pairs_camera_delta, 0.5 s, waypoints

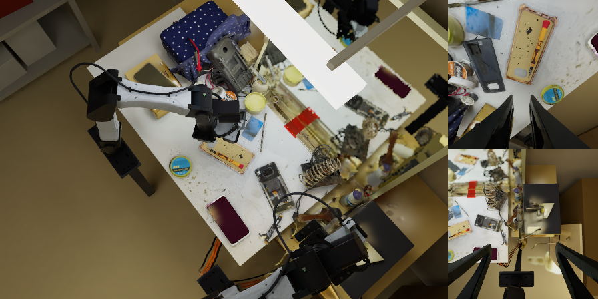R 254 233 1001, 37 -2 93, 63 74 -24, 98. L -46 -51 1298, 5 28 96, -26 93 -26, 28. Camera 1338, 0 -30 -95

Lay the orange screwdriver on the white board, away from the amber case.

L: position x=+37 y=+41 z=+13 rotation rx=-0.3 ry=+1.3 rz=+10.6 grip=-1
